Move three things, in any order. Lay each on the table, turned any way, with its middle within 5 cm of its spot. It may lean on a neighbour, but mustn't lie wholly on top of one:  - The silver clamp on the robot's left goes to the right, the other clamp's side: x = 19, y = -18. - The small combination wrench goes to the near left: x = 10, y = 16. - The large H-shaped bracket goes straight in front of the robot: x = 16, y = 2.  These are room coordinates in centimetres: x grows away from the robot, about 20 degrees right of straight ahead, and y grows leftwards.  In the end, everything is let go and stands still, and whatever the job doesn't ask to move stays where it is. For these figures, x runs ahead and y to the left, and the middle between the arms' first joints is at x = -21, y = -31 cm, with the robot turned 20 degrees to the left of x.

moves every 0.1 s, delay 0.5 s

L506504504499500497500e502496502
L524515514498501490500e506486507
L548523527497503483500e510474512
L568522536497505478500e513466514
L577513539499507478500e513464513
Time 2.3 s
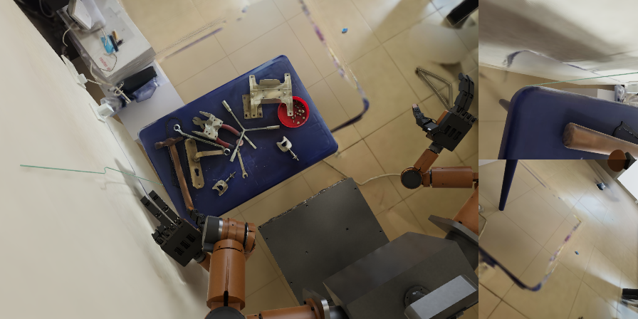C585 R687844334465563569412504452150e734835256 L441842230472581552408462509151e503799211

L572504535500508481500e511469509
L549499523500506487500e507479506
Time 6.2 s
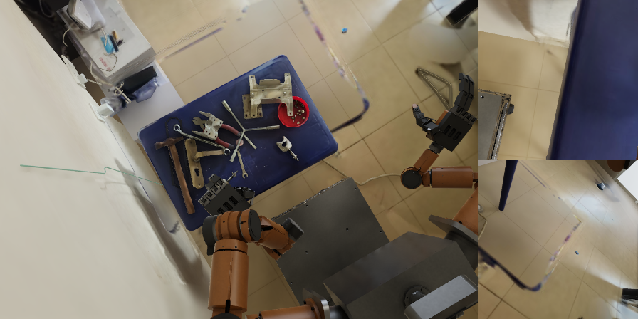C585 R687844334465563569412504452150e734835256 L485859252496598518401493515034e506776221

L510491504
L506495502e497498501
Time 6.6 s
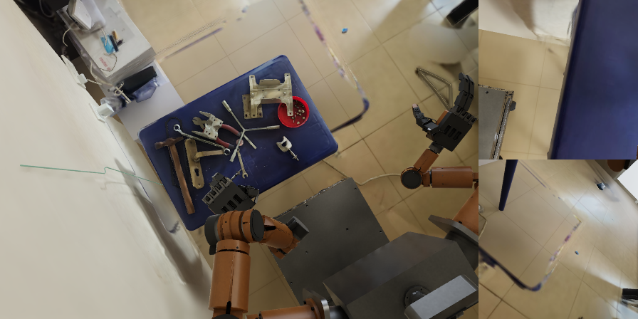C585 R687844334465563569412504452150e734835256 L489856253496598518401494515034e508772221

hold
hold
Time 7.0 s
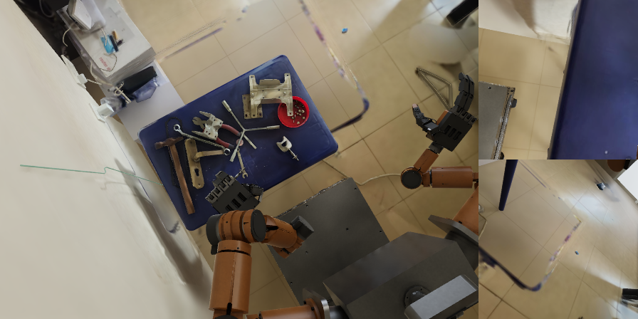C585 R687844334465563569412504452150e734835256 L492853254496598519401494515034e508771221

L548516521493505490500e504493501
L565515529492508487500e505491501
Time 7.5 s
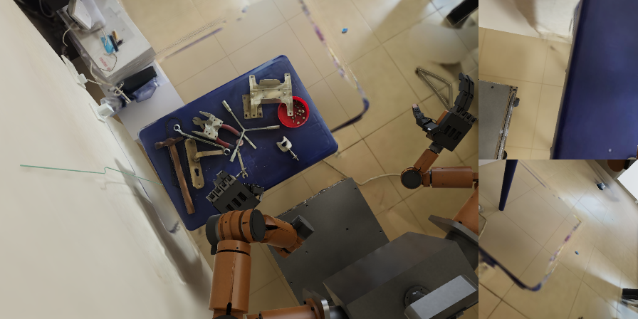C585 R687844334465563569412504452150e734835256 L495855255499599516401497517034e508770221

L553489527497510493500e505494500
L530491516499506497500e503497500
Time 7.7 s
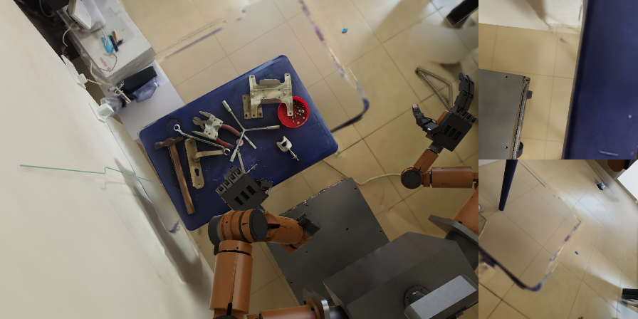C585 R687844334465563569412504452150e734835256 L507858261508599510403506521034e509769222

L511496506e501499500
L502499501
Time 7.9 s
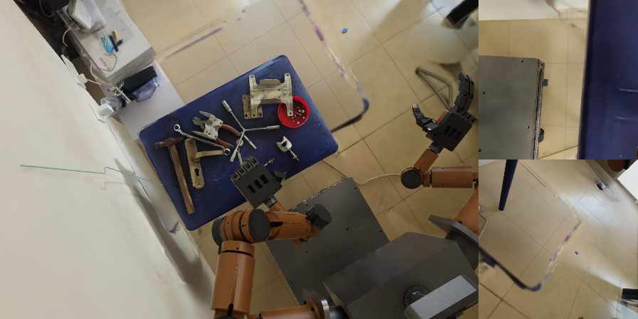C585 R687844334465563569412504452150e734835256 L524860268518598501406517529034e510766222

hold
hold
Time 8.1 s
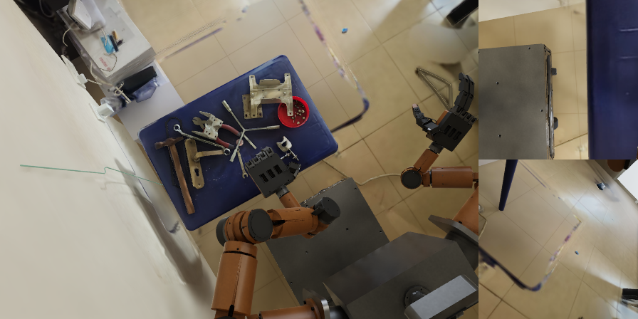C585 R687844334465563569412504452150e734835256 L538858275524597496410524537034e511765222

hold
L501506500497500499500
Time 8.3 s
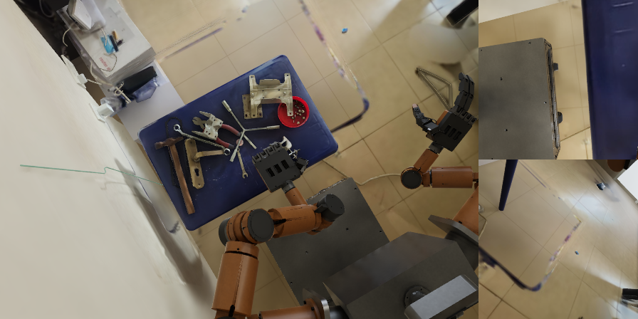C585 R687844334465563569412504452150e734835256 L543857278526596494412526539034e512764222

L502511500494501498500
L501511500495501498500
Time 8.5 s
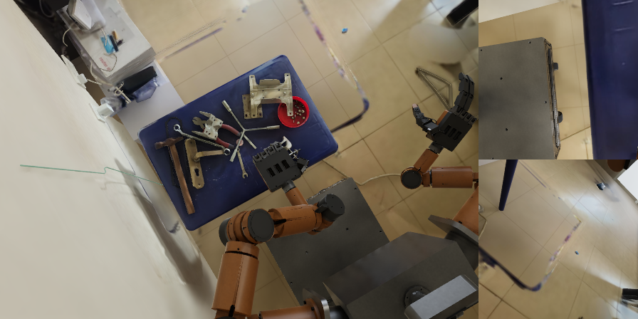C585 R687844334465563569412504452150e734835256 L543857278526596494412526540034e512764222

L500511500497500499500e508494498
L500511500e513494496
L500507502
L500504500500501501522
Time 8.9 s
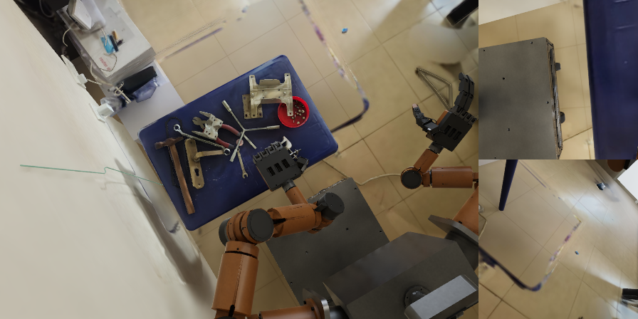C585 R687844334465563569412504452150e734835256 L544858278527596491412528539034e511765222

L500499499500501501522
L500495500500500500522
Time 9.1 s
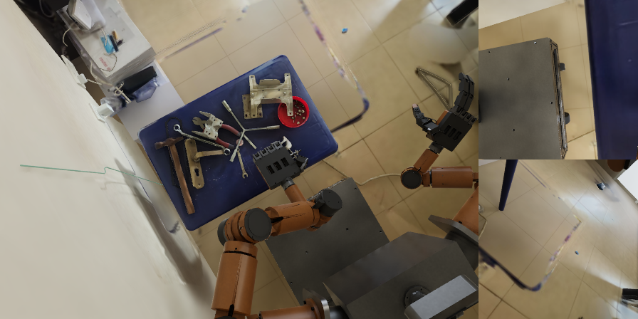C585 R687844334465563569412504452150e734835256 L544861277528595487413531539034e511764222

L500493500500500500516
L500490500500499500509
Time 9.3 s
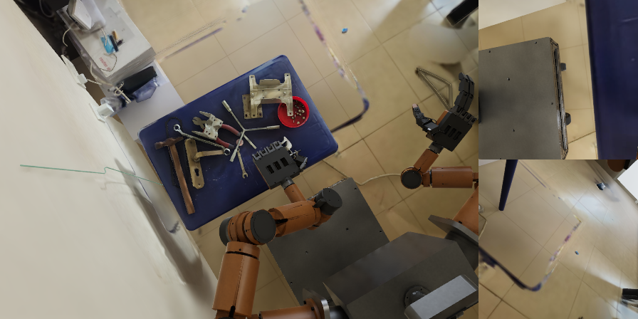C585 R687844334465563569412504452150e734835256 L544863278528595487413531538034e513763221

L500488500
L499487499501498499500
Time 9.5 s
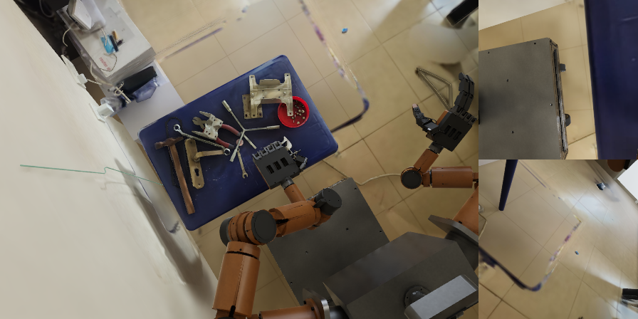C585 R687844334465563569412504452150e734835256 L544863278527595487413530539051e514764221

L498487498501496499500
L498488498501496500500
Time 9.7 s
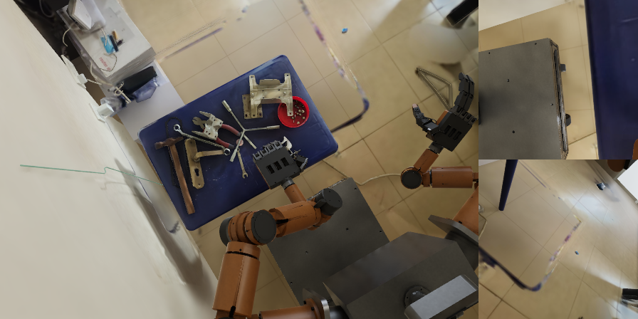C585 R687844334465563569412504452150e734835256 L544862278527595487413530539068e514763221

L499488498501496501500
L500493499
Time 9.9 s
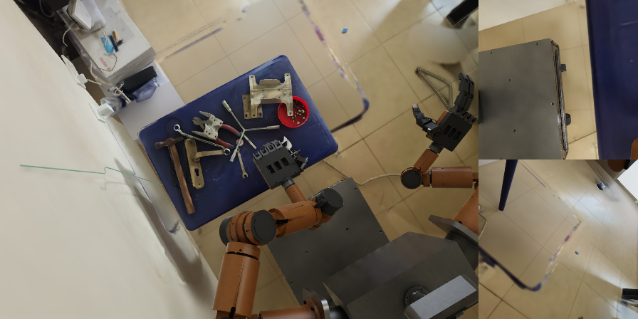C585 R687844334465563569412504452150e734835256 L544860277527595487413530538074e513761221

hold
hold
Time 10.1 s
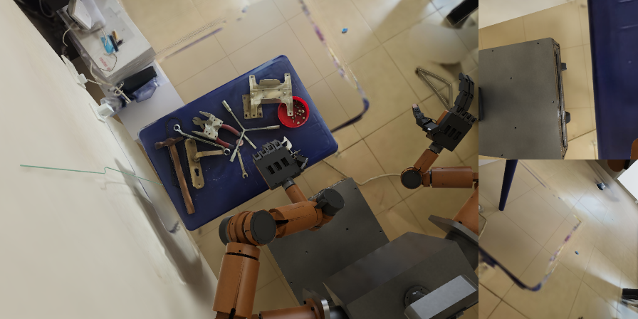C585 R687844334465563569412504452150e734835256 L544857277528595488412531537074e513759221

hold
L490503501502498501500e499504500
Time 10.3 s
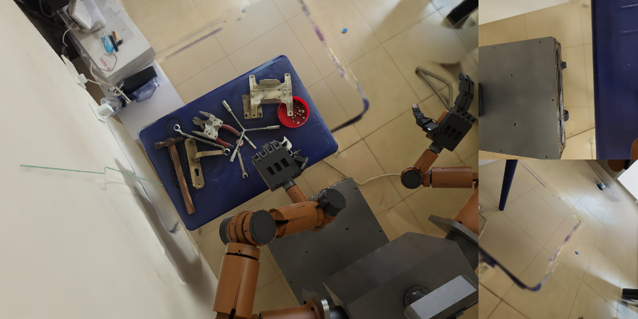C585 R687844334465563569412504452150e734835256 L543854277528595490411530534074e513759221

L465509503508494505500e499513500
L442512504516492510500e501523499
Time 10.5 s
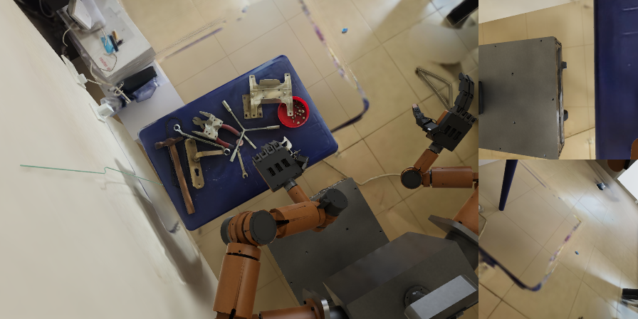C585 R687844334465563569412504452150e734835256 L543853277528595490410530533074e513759221

L434507504521493513500e501530497
L440499502522497512500e500531496
L456494500519501510500e499526496
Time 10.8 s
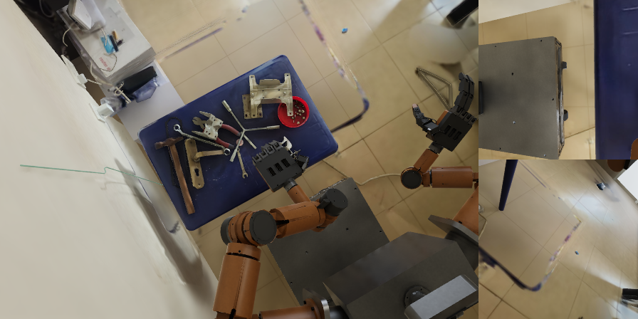C585 R687844334465563569412504452150e734835256 L542853277528596491410529532074e513759221

L476495499511502507500e500517497
L492499499504501502500e500506499
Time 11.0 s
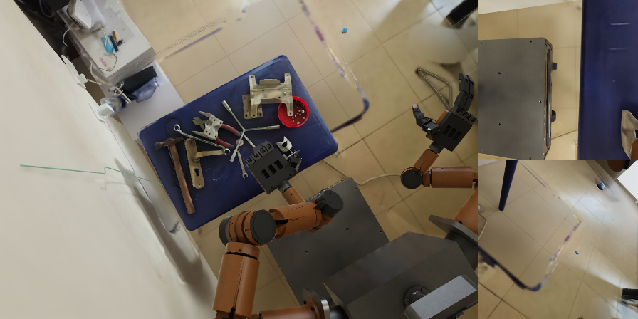C585 R687844334465563569412504452150e734835256 L533855278523597502407522529074e513763221

hold
hold
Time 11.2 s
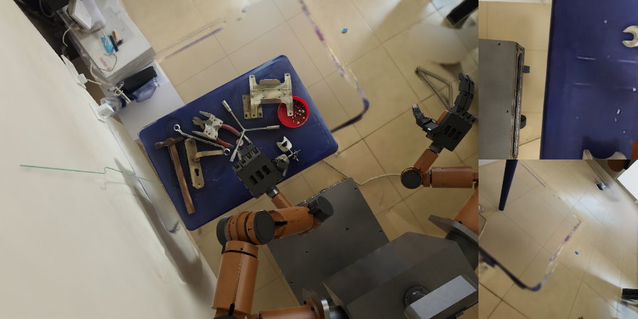C585 R687844334465563569412504452150e734835256 L518855279514597521404508528074e513769220

hold
hold
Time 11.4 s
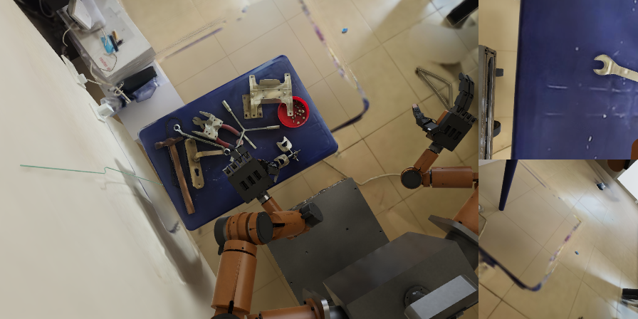C585 R687844334465563569412504452150e734835256 L510854279508594533404498529074e513774220

L502505498495499499494
L504509496490499498494
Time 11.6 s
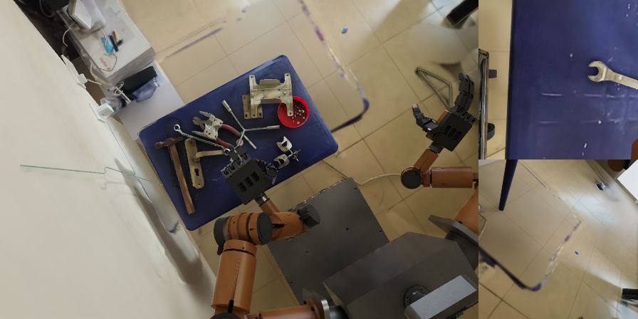C585 R687844334465563569412504452150e734835256 L509854279507593535405496530074e513775219

L504509497490500497493
L504509497490500497493
L504509497490499498492
L504509497490499498493
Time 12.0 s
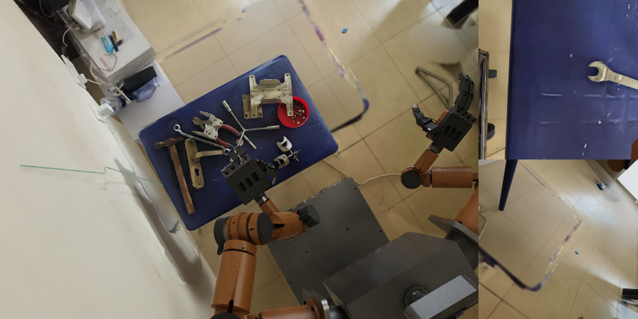C585 R687844334465563569412504452150e734835256 L509854279507594533404497529071e513775220

L504509497491500497493
L504510497491500497494
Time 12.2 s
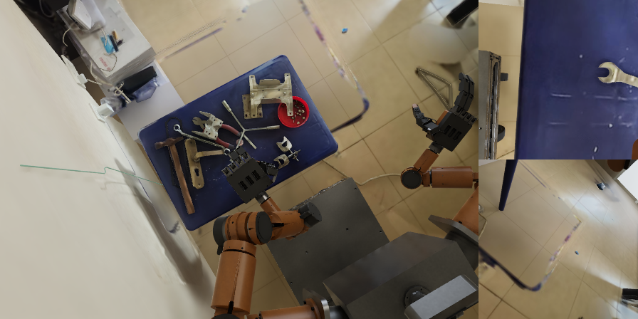C585 R687844334465563569412504452150e734835256 L510857278509596525404501529064e512772220

L502511497493500498500
L501510499497499499500
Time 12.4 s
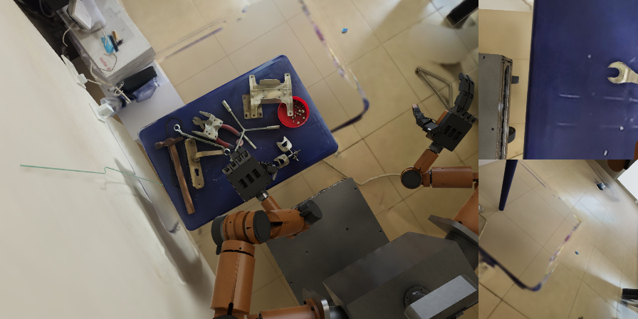C585 R687844334465563569412504452150e734835256 L511859277510598517404505528056e511770221

L500510500
L501509500
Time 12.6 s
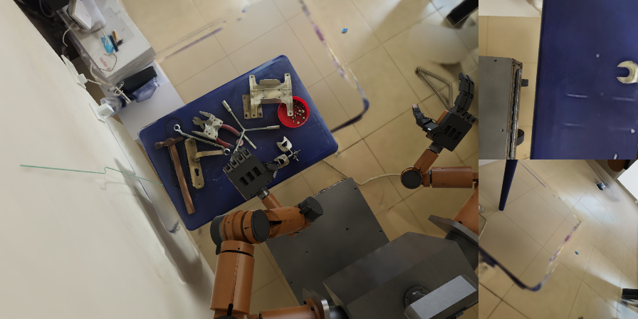C585 R687844334465563569412504452150e734835256 L512861276512599510404509527048e510768221

L502506495
L503502490
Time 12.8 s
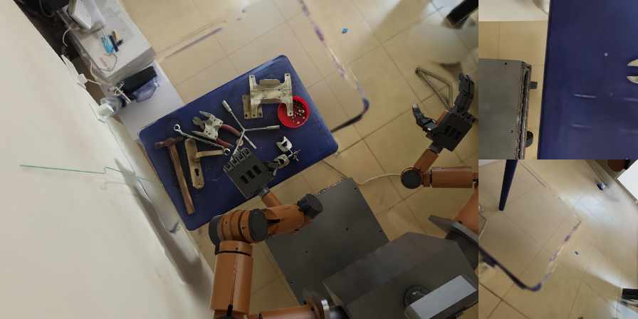C585 R687844334465563569412504452150e734835256 L513863276514599504404512527045e509767222

L503500489
L503500490
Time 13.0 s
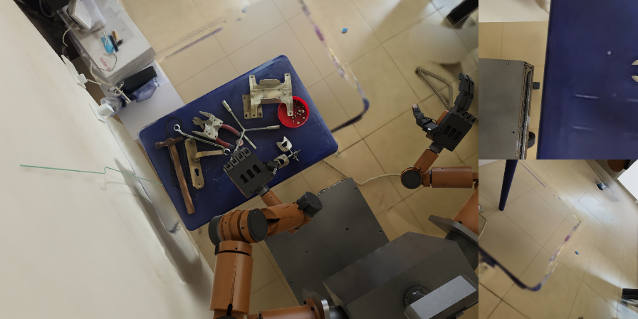C585 R687844334465563569412504452150e734835256 L512865276514599502404513526045e508768222

L502501489
L502501488
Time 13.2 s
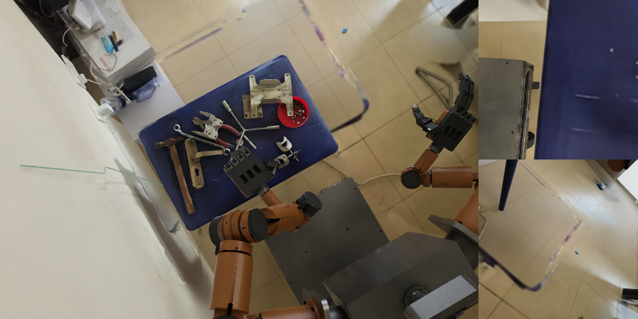C585 R687844334465563569412504452150e734835256 L513867275514599502404513526045e509769222

L501501486
L500500486e495505501
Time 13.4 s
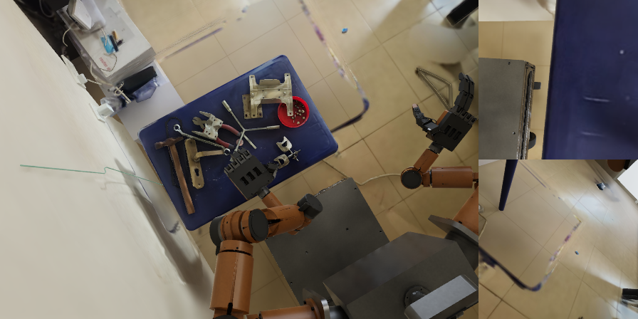C585 R687844334465563569412504452150e734835256 L513867273514599502404513526045e509769222

L499500487e494505501
L498501486
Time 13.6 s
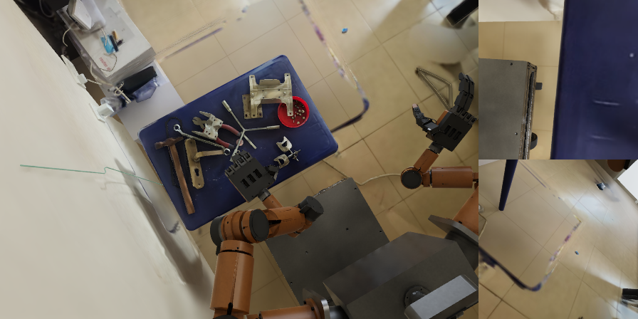C585 R687844334465563569412504452150e734835256 L514867271514599502404513526045e510770221

L497501486
L495501487
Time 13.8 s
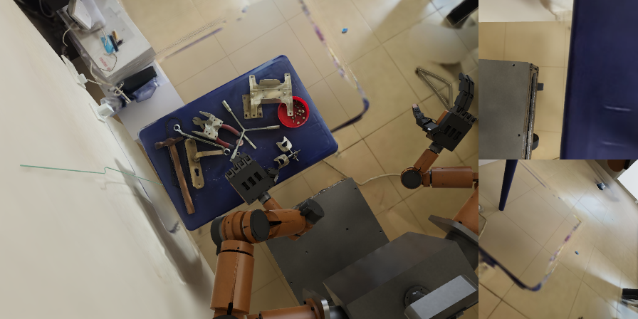C585 R687844334465563569412504452150e734835256 L514867268514599502404513526045e510770221

L493501489
L492500490
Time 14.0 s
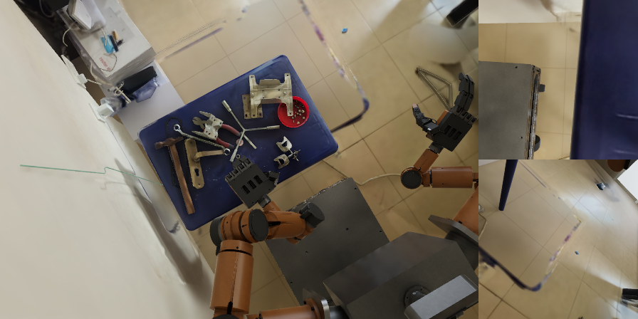C585 R687844334465563569412504452150e734835256 L514867265514599502404513526045e509771221

L491500489
L490501490
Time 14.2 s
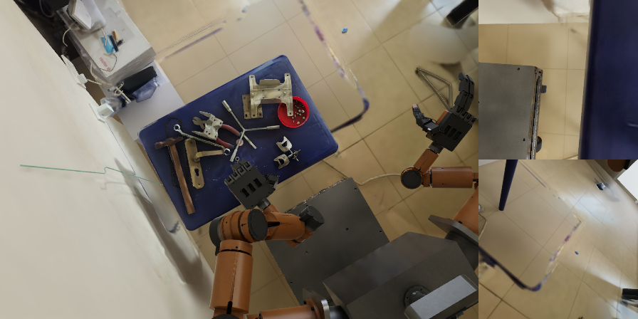C585 R687844334465563569412504452150e734835256 L513867262514599502404513526045e509772221

L489501492
L489500492
